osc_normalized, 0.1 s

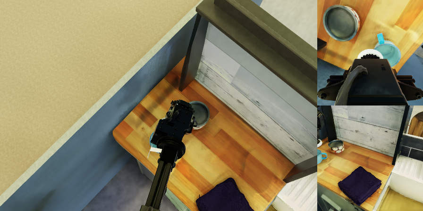R 321 169 87, 3 16 -99, -90 -42 -10, 13. Camera 153 55 895, 22 19 -96, 66 -75 0

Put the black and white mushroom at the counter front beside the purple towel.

[-0.041, -0.053, -0.012, 0.006, -0.001, 0.053, 1.00]
